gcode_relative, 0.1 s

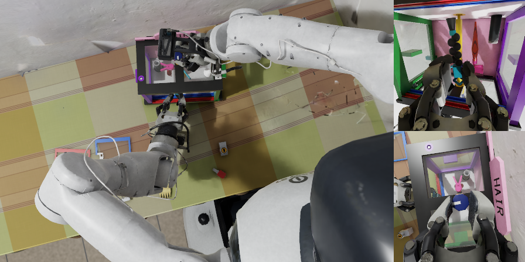R 494 156 230, 20 61 -76, 95 -31 0, 25. L 417 190 105, 84 -39 -38, 42 91 0, 13. Camera 209 171 1185, 8 -1 -100, -25 -97 -1

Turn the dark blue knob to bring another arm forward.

T1 G91 G1 X-0.1 Y0.0 Z0.0 A0.1 B0.0 C-3.9 S0.0
T2 G91 G1 X4.7 Y-2.9 Z0.2 A-0.5 B-1.1 C-0.2 S0.0
